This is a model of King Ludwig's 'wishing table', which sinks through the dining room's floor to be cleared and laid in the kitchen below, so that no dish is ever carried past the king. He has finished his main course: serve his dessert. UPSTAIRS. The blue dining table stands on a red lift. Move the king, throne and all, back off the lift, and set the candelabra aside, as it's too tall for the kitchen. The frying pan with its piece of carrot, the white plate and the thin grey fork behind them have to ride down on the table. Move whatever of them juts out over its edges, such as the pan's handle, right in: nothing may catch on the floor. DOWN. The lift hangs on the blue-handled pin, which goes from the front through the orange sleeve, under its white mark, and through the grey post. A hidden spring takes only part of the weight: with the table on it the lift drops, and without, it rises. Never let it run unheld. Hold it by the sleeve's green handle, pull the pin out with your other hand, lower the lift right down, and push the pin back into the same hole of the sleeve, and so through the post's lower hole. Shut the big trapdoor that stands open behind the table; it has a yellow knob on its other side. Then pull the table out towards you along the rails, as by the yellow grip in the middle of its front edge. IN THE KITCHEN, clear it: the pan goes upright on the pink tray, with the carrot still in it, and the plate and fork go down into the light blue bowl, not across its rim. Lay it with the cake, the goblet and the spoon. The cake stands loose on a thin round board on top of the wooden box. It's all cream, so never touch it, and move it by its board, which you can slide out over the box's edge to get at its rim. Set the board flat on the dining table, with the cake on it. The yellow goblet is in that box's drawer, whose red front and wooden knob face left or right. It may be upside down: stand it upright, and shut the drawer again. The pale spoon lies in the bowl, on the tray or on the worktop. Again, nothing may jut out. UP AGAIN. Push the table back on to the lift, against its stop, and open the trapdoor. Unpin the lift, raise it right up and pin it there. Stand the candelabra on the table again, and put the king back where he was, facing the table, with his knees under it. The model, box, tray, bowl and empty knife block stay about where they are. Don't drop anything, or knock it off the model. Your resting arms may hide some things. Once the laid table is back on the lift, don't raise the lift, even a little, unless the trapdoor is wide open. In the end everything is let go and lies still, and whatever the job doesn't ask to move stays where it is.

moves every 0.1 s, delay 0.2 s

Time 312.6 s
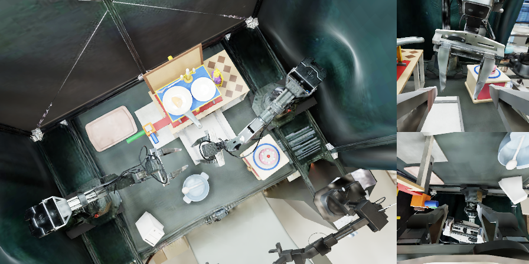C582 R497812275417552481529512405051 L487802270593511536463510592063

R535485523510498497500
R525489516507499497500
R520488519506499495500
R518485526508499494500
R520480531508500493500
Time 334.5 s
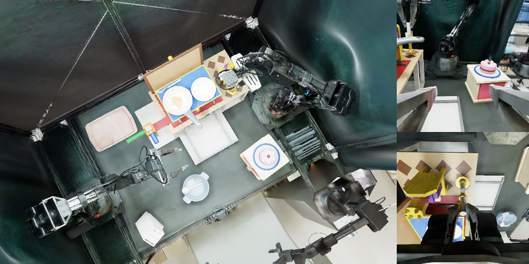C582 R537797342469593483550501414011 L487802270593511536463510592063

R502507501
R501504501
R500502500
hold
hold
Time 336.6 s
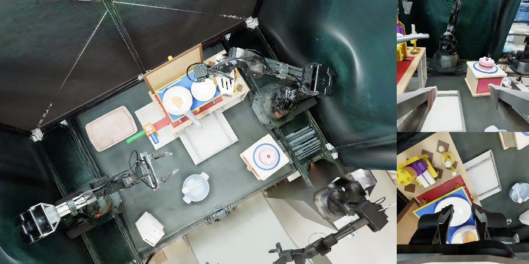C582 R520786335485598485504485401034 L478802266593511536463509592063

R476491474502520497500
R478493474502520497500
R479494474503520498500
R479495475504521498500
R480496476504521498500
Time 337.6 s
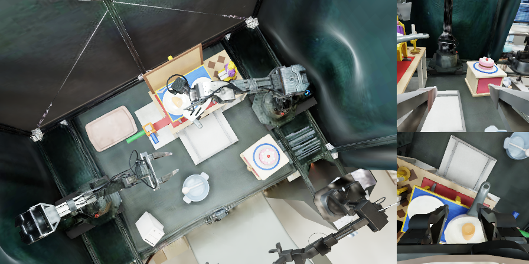C582 R502788314497600498441496419048 L478802266593511536463509592063

R494496491502509502500
R495495492502508502500
R495494493502506502500
R496493494502505503500
R496494494502506503500
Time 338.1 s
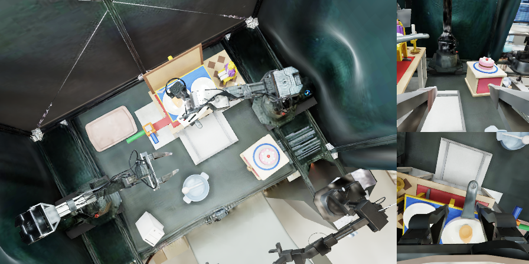C582 R499790310499600501430500429048 L478802266593511536463509592063

R496493494502506503500
R497492495501505503500
R498491498501503503500
R499490499501501503500
R500490500501500503500
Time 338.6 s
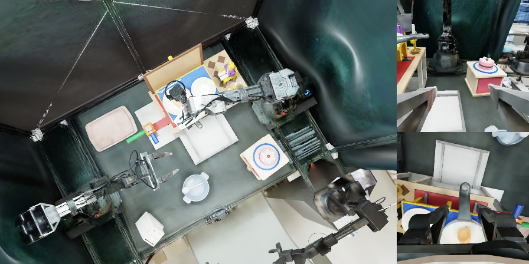C582 R497791307500600503424502435048 L478802266593511536463509592063

R500490500500500503500
R500490500500500504500
R500490500500500504500
R501491500500500503500
R501492500
R501493501
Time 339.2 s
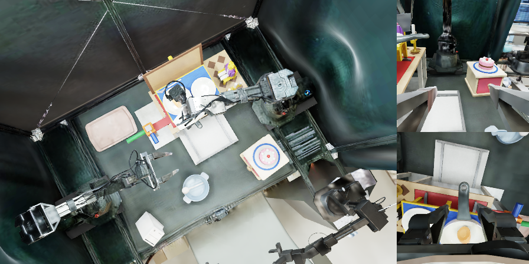C582 R497791307500600504424502436048 L478802266593511536463509592063

R501496501
R501498500
hold
hold
hold
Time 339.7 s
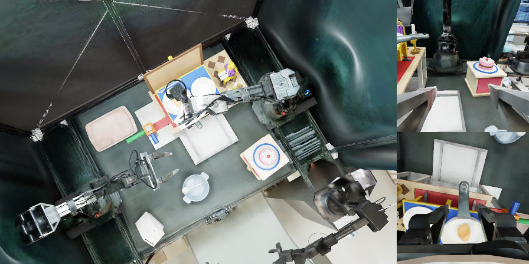C582 R497789307497600503424500436048 L478802266593511536463509592063

hold
R499510500
R499518501
R500518500
R500518500
R500518501
R501518501
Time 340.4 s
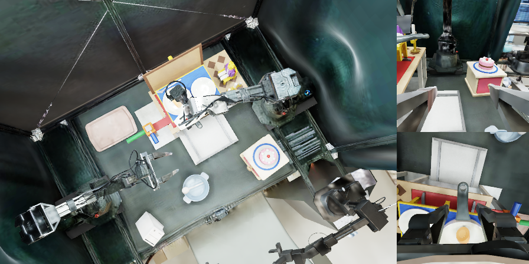C582 R496792307497600503424499435048 L478802266593511536463509592063

R501513501
R502511501
R502511501
R502509501501500500476
R502507501501500499476
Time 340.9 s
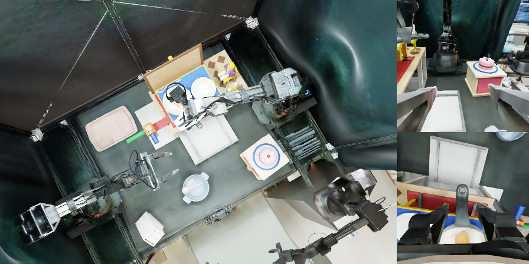C582 R496797307497600503424499435048 L478802266593511536463509592063

R502505501500500499486
R502504500
R502504500
R502503500
R502503500
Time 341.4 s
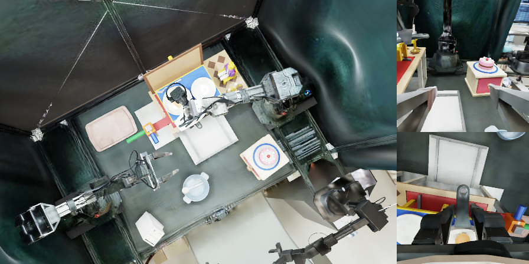C582 R496798307496600503424499435025 L478802266593511536463509592063

R501502500500500499485
R500501500500500500485
R500501500500500500490
R500501500500500500490
R500501500501500499490
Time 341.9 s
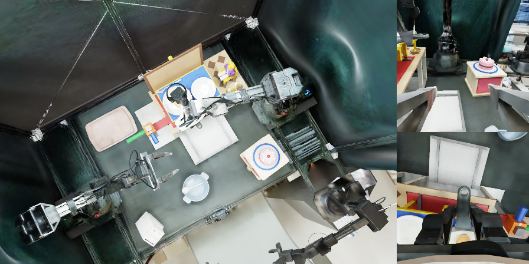C582 R496799307497600503424500435021 L478802266593511536463509592063

R500498500
R500496500
R498494500
R497493500
R496495500
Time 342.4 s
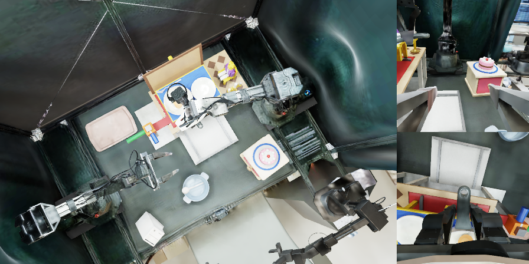C582 R497798307498600504424501435021 L478802266593511536463509592063

R496498499
R496499499
R496500499
R497499499
R497501499
R497500500
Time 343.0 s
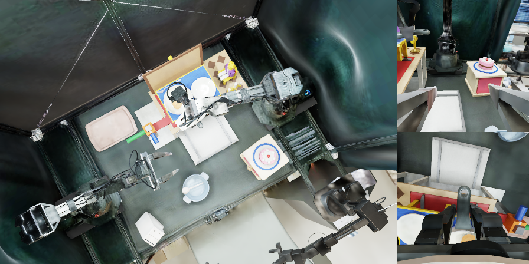C582 R497797307497600504424500436021 L478802266593511536463509592063

hold
hold
hold
hold
R502500503500497500490
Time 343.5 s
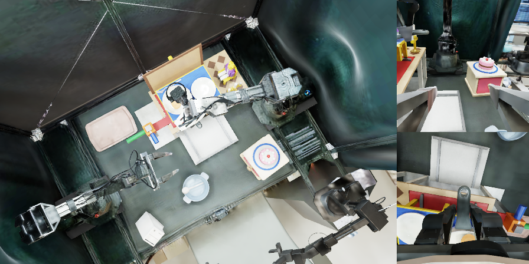C582 R496797307497600504424500436021 L478802266593511536463509592063

R505500506500493500490
R509500512500487500490
R513500517499482500490
R514498522499481501490
R514498524499480501490
R514498524500480500490
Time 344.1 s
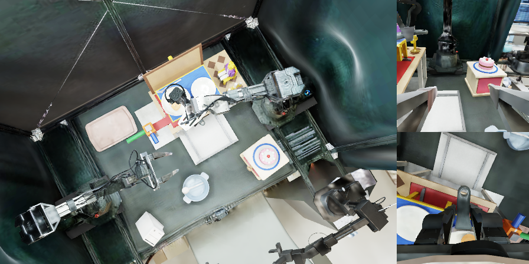C582 R498797309497600504435501424021 L478802266593511536463509592063

R513499524499480500490
R512500524499480500490
R510499525499480500490
R509500525499479500490
R508500525499479500490
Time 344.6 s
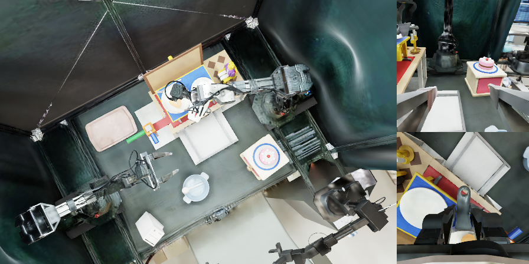C582 R503797319496600502467500405021 L478802266593511536463509592063

R506500524499482500490
R505500521499485500490
R504500516499487500490
R504500510499493500490
R503501508499494500490
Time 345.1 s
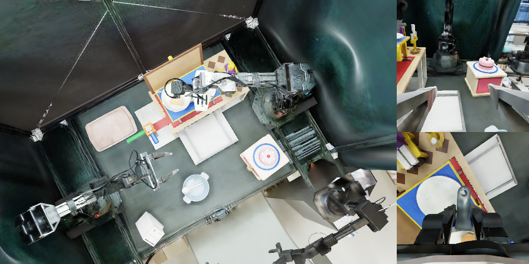C582 R504797329495600500498500400021 L478802266593511536463509592063

R503500508499493500490
R503501509499492500490
R503501508499495500490
R503504505
R504506504499499500490
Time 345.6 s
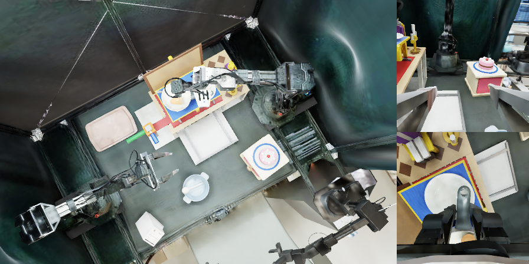C582 R504797333495600500510500401021 L478802266593511536463509592063

R504506503
R504504503
R503501502
R503501501
R503501501
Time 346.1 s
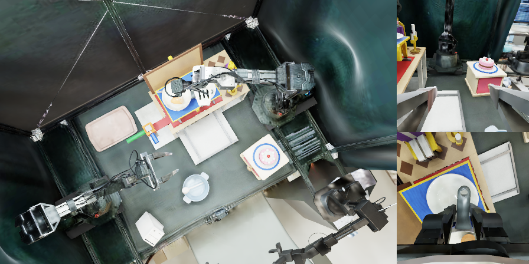C582 R504798334495600500512500401021 L478802266593511536463509592063

R504501500
R503500501
hold
hold
hold
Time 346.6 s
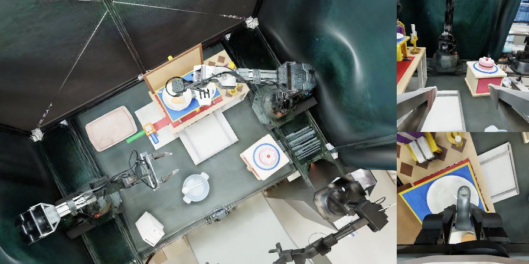C582 R505798334495600499512500401021 L478802266593511536463509592063

hold
hold
R500500500500499500518 L491501506500500500491
R500500500500499500518 L481502512500501500491
R500492500500500500513 L470503520500500502494
R500484500 L464503524501499504500
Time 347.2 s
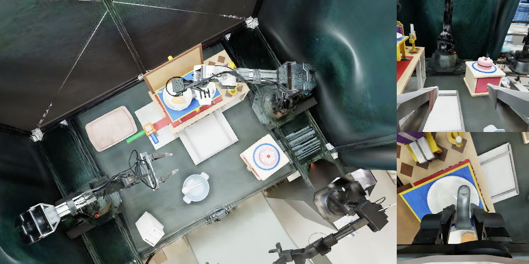C582 R505798334495600499512499401031 L477802266593510535464510593057

R498478500 L464503522501500505500
R492477495503502502500 L464504522500500508500
R487481490505504502500 L464505522499499511500
R484484485507505501500 L464503523500499513500
R478490476509507503500 L465500525500498515500
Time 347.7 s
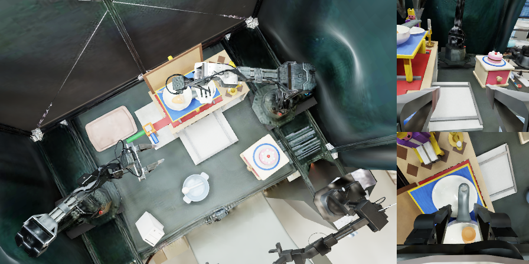C582 R505791334494600500510501401038 L462803276592517535463511592054

R472496471512510505500 L464501525499498518500
R476500476510508505500 L473500520499498514500
R475501475510509507500 L475501519499498515500
R471500474511512509500 L474502519497497517500
R477499479509509507500 L480500517498497513500
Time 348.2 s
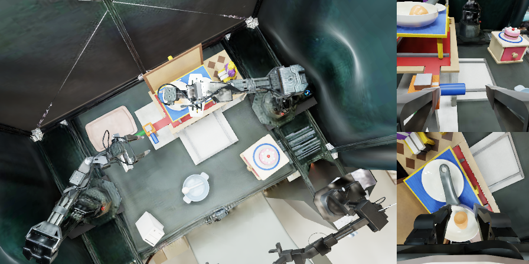C582 R497788325490598515497514401038 L448805284585538536459507591054

R478499475508508509500 L480502518498497514500
R475499475509512512500 L478504519496497517500
R470501471510515514500 L478505519496495519500
R470501468510514515500 L479505517496495519500
R472503470509514516500 L485510514499497513500
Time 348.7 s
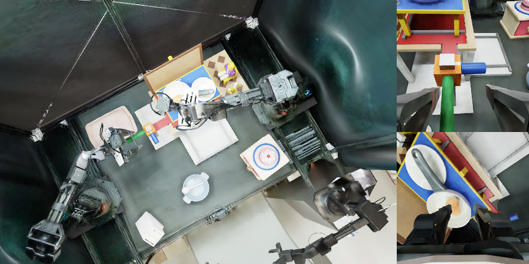C582 R487788316481594530476525406038 L439808290572560534455503589054

R473503472509515517500 L490516511500499507500
R474506474509514518500 L495519509501499502500
R475509475508514517500 L497524506
R477511475508514518500 L498518504
R478512476508514519500 L498509503
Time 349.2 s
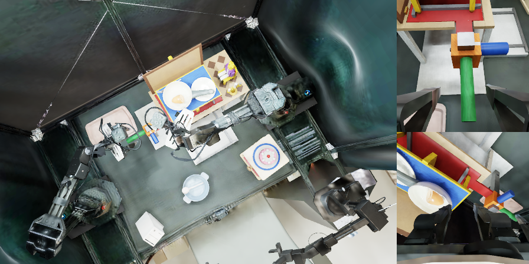C582 R476791304470583547449528419038 L434814293562571534453499588054

R479515477509513519500 L498503503
R480518478509512519500 L498501503
R481521479509511519500 L498501503
R481522479509511520500 L499501503
R483524479509510521500 L499501502
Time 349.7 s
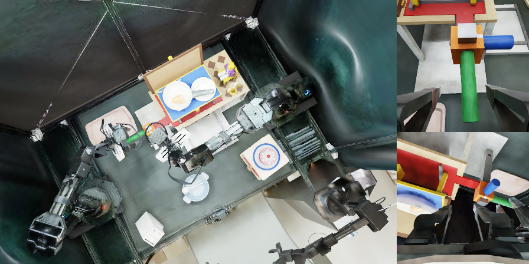C582 R467800296463568563426520435038 L434817294561571534452499588054

R484524480509508522500
R485519482508506522500
R486516484508505521500
R487512492505503515500
R488509498503501510500
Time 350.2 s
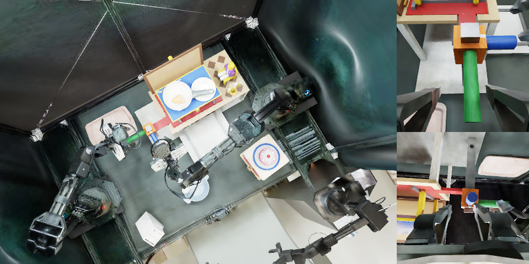C582 R460812289456548576414503449038 L434818294561571535451499587054

R489504503502501507500
R491502506502501505500
R493500508501501503500
R493498509
R494499509
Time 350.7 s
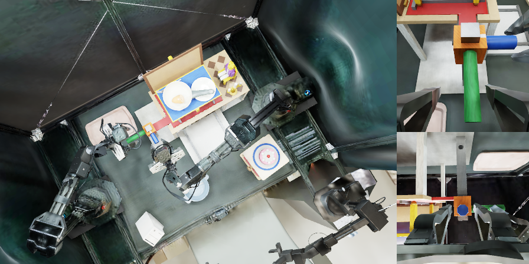C582 R456818288453541578413496450038 L434818294561571535451499587054

R495500508
R496501508
R497499506
R498496504
R499494502
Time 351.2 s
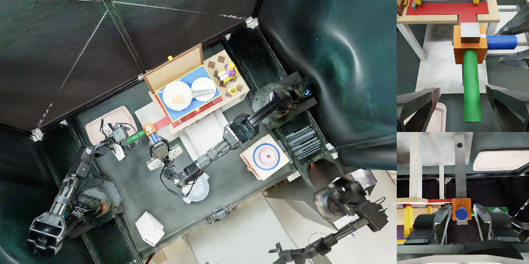C582 R454819291453541578413496450038 L434818294561571535451499587054

R500494501
R500494501
R500494501
R500494500
R500495501
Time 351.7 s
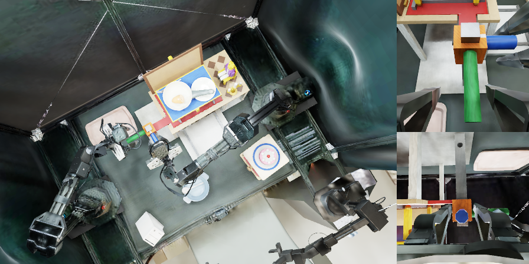C582 R454820292453541578413496450038 L434818294561571535451499587054

R500496500
R500497500
R500496499
R500498500
R500498500
R500497499
R500498499
R500497500
R500497500
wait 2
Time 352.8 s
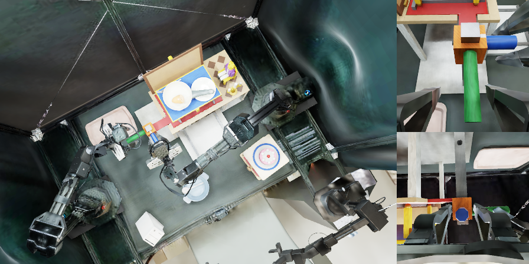C582 R454819292453540579413495451038 L434818294561571535451499587054

hold
hold
R500500500500500500488 L502501496500500501488
R500500500500500500488 L503502491500500501488
R500501500500500500489 L503501492500500500476
R500501500500500500495 L503501495500500500482
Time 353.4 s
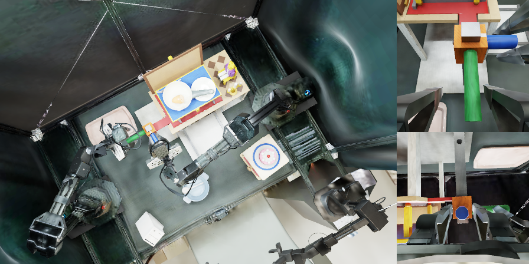C582 R454818292453540579413495451030 L433818294561571536451499587046

L501501498500500500490
L501501498
L501500498
hold
R500501500500500500489 L501500499500500500487
R500501500500500500489 L501500499500500500487
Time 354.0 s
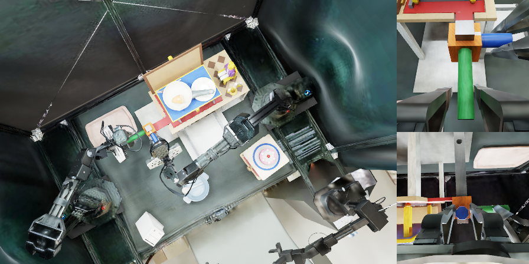C582 R454818292453540579413495451023 L434818292561571536451498587026

R500501500500499500492 L500501500500499500492
R500501500500500500493 L500501501500499500495
R500500500500500500493 L499500501500499500495
L500500501500500500495
L500500501500500500505
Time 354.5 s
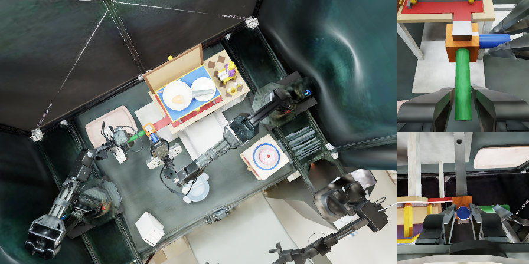C582 R454818292453540579413495451019 L434818292561571536451498587018

hold
L500498501
L500495501
L500495501
L500496501
R499500496500499500490 L500495502
R499500493500498500490 L500496501
R500500490500497500490 L500496501
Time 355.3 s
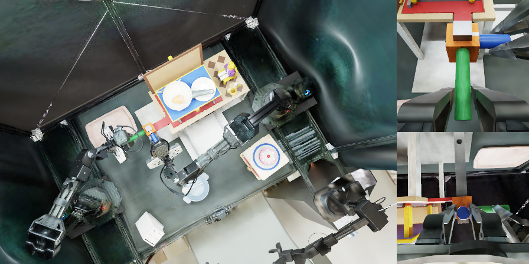C582 R454818292453540579413495451019 L434818292561571536451499587018

R502500486501496500490 L500496501
R503500483501495500490 L500496501
R505500481501495500490 L500496501
R507501478501495500490 L500496501
R509501476501495500490 L500496501
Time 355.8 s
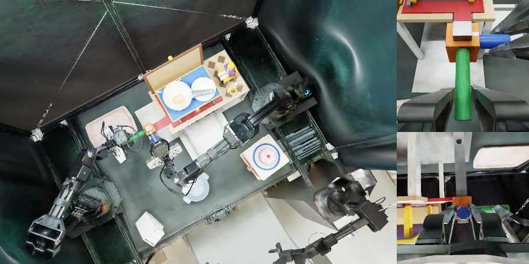C582 R454818292453540579413494451019 L434818292561571535451499587018

R510502476501496499490 L500497501
R511500476500496500490 L500497501
R507501481500497500490 L500497501
R506501486 L500497501
R507501488 L500497501
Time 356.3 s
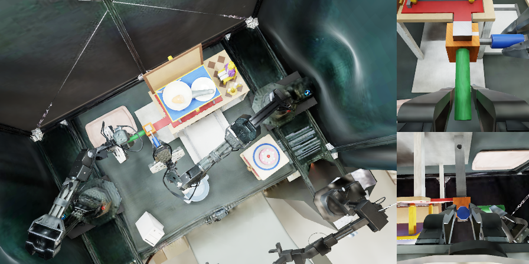C582 R456818288452540578414495449019 L434818292561571535451499587018

R508501488 L500497501
R508502489501499500490 L500497501
R507501492 L500497501
R505501494 L500497501
R503502497 L500497501
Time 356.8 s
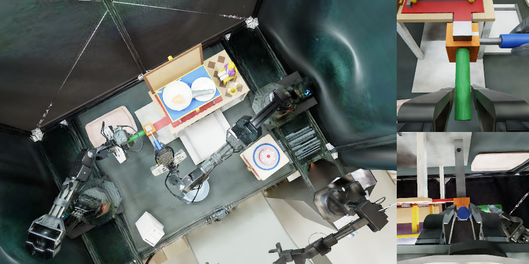C582 R458818285451540577415494448019 L434818292561571535451499587018

R502501497 L500497501
R502501497 L500497501
R502501497 L500497501
R502501498 L500497501
R502501498 L500497501
R501501499 L500497501
L500497501
L500497501
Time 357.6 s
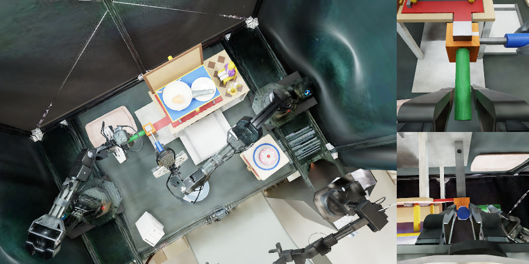C582 R459818283450539577415495448019 L434818292561571535451499587018

L500497501
R500501502 L500497501
R500503501 L500501501
R499507501 L500506501
R498512502 L500513501
R498519503 L500520501
R498527504 L500525501
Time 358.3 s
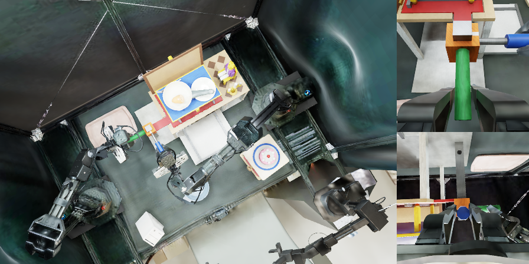C582 R459819283450539577415494448019 L434819292561571535451499587018

R498531504 L500528501
R498533504 L501530500
R498532503 L500531501
R498533504 L500531500
R498533504 L500531500
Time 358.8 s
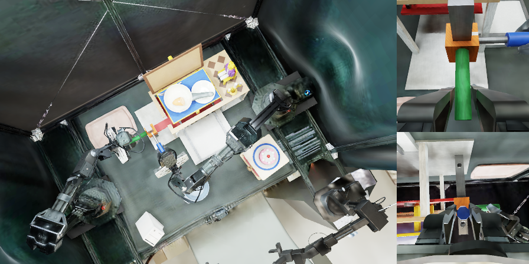C582 R459829283449540577415494447019 L434829292561571535452498588018

R498532504 L501530500
R498533504 L501530500
R498532505 L500530500
R498531505 L500529500
R498521504 L501519500
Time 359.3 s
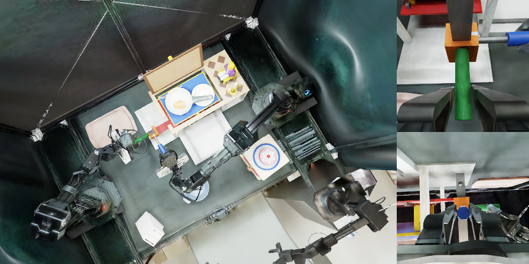C582 R459842283450540577415494447019 L434842292561571535452498588018

R498519505 L501516499
R499519504 L500516500
R498518505 L500516500
R498514504 L501512499
R499512505 L501509499
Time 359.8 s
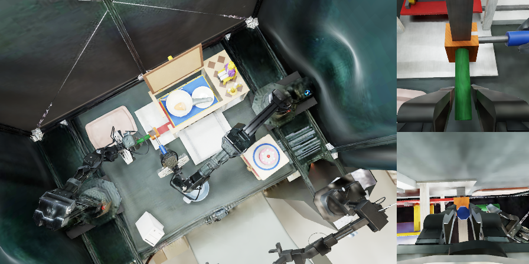C582 R459851283450540577415494447019 L434851292561572535452498588018

R499512505 L501508499
R498511505 L500508500
R498511504 L501508499
R498509505 L500505499
R498507503 L500504499
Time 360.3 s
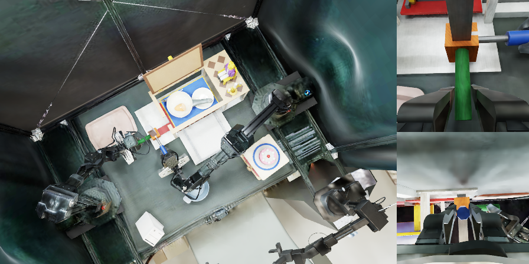C582 R459856283450540577415495447019 L434856292560572535452498588018

R498506503 L500504499
R498505504 L500503499
R497503504
R498503504
R498502504
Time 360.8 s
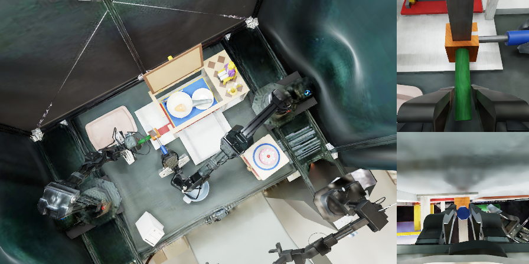C582 R459858283450540577415495447019 L434858292560572535452498588018

R498502504
R498502504
R498502503
R499502502
R499501501
hold
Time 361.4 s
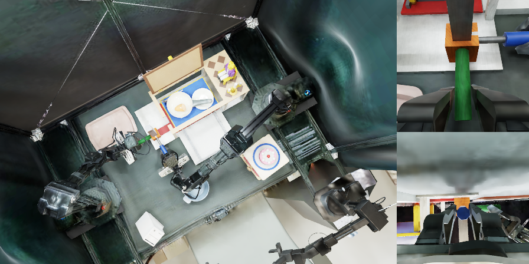C582 R459858284450539577415495448019 L434858292560572535452498588018

hold
R499500501 L502502497499499499508
R497500504 L503503495
R496500508500502499490 L503503495
R496500511 L501503495
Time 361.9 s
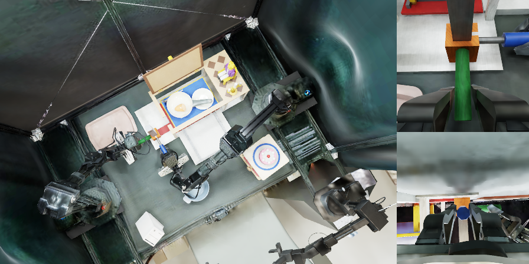C582 R459858284450539577415495448019 L434858292561571535451498587018

R497500513500503500490 L501503495
R497500515500504500490 L500503495
R496500520500505500490 L501503494
R495499523501505500490 L501503494
R493500527501506500490 L500503494
